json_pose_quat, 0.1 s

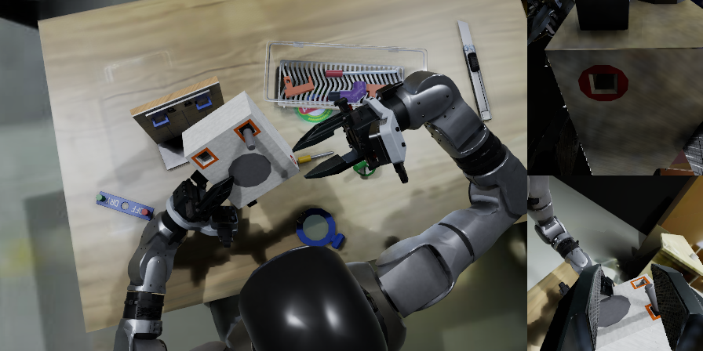R 186 -87 306, 0 100 -4, 87 2 49, 34. L 249 3 173, 22 -84 49, 75 -18 -64, 60. Camera 100 19 931, 15 -8 -99, -46 -89 0
{"right": {"position": [0.186, -0.087, 0.306], "rotation": [0.351, -0.363, -0.623, -0.597], "gripper": 0.034}, "left": {"position": [0.249, 0.003, 0.173], "rotation": [0.416, 0.123, 0.489, -0.757], "gripper": 0.060}}

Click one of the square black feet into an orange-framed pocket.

{"right": {"position": [0.172, -0.093, 0.305], "rotation": [0.400, -0.386, -0.580, -0.595]}, "left": {"position": [0.249, -0.001, 0.174], "rotation": [0.416, 0.107, 0.494, -0.756], "gripper": 0.019}}
